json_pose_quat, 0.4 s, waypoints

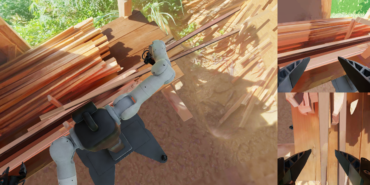R 245 -582 139, 1 13 -99, 100 -5 1, 69. L 117 541 270, 78 -23 -58, -30 -95 -1, 80. Camera -281 -94 1563, 27 -18 -95, -57 -82 0
{"right": {"position": [0.245, -0.582, 0.139], "rotation": [0.041, -0.722, -0.689, -0.049], "gripper": 0.069}, "left": {"position": [0.117, 0.541, 0.270], "rotation": [0.063, 0.878, -0.137, 0.454], "gripper": 0.080}}

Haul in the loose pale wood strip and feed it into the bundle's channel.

{"right": {"position": [0.238, -0.635, 0.105], "rotation": [0.035, -0.724, -0.688, -0.039], "gripper": 0.070}}
